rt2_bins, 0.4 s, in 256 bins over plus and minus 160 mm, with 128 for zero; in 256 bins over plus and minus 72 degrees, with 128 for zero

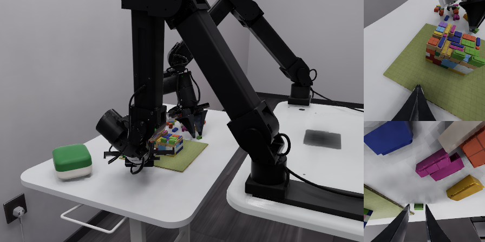R 279 -69 17, -36 15 -92, -38 -93 -1, 26. L 346 156 16, 34 -75 -57, -91 -42 1, 0. Camera -72 841 409, 38 -86 -34, -91 -40 0

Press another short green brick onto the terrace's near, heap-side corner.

0 128 128 128 128 128 128 182 128 128 128 128 128 128 255
